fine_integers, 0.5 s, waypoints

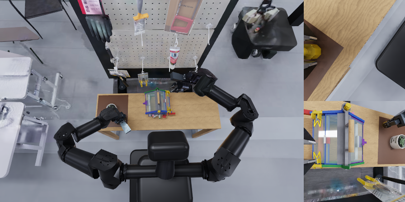R 496 -112 312, -1 50 -87, 100 3 0, 25. L 326 274 99, 1 0 -100, -58 82 0, 35. Camera 63 48 1354, 32 -1 -95, -3 -100 0
49586,-11222,31186,-18947,-19516,-5096,2480,32635,27415,9863,-9519,29859,0,3515

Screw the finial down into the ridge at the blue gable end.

49585,-11191,31199,-18923,-19505,-5063,2650,32534,27375,8543,-9485,29870,19,3598
